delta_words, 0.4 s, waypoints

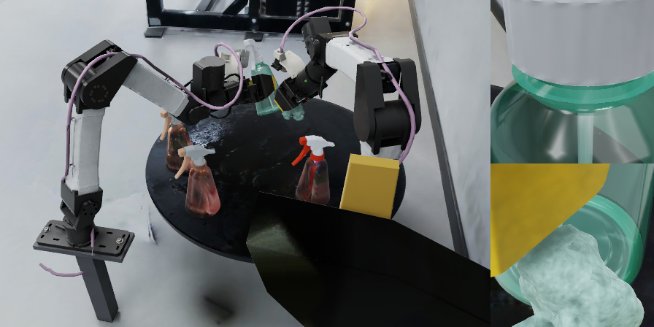R 108 642 1021, -39 81 44, 72 -4 70, 43. L 48 630 1080, 77 10 63, 59 -50 -64, 61. Camera 838, 0 64 77, 100 0 0

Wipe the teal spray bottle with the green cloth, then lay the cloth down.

R left 6 down 2 away 1 tipnear 1 close 5 L up 5 away 1 tipaway 1 tipright 1 close 5
